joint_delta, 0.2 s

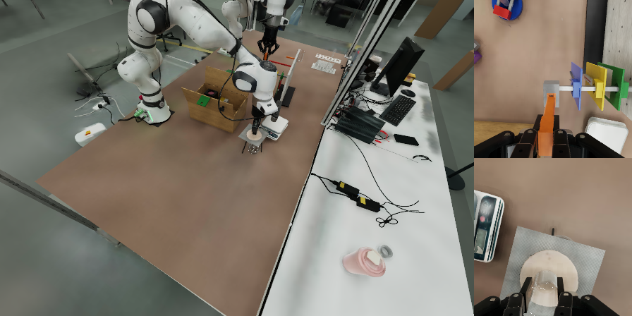R joints 3 24 2 -104 0 128 -5, 643 -459 150, 0 0 -100, 20 -98 0, 35. L joints -41 31 -11 -73 4 106 -147, 484 -10 309, 2 -8 -100, 99 11 1, 15. Camera 847 -1159 868, -23 55 -81, 88 47 7

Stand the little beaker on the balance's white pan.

R500494499496499495501465 L499500502500499500501485
